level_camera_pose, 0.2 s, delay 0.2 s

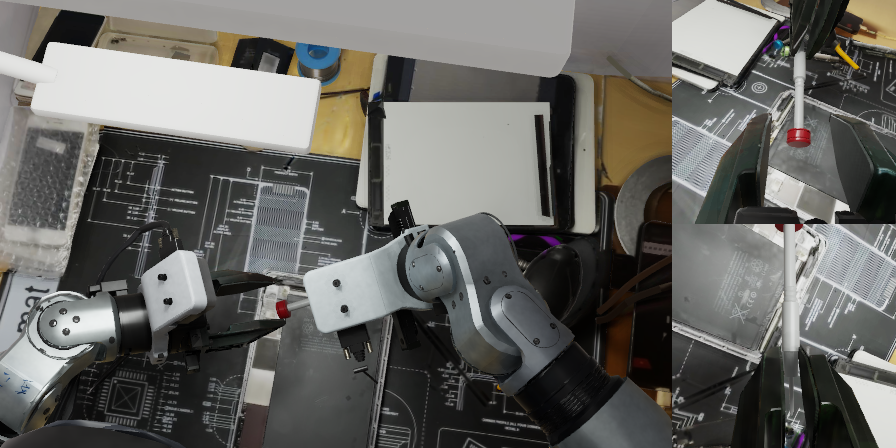R 30 725 151, -37 93 8, -27 -19 94, 8. L -60 722 132, 92 34 20, 25 -11 -96, 33. Camera 819, 0 96 27, 100 0 0
R507681288463593508473481594008 L485680283592534520525489404033

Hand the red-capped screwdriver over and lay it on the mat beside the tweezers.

R506679288464593510467478592000
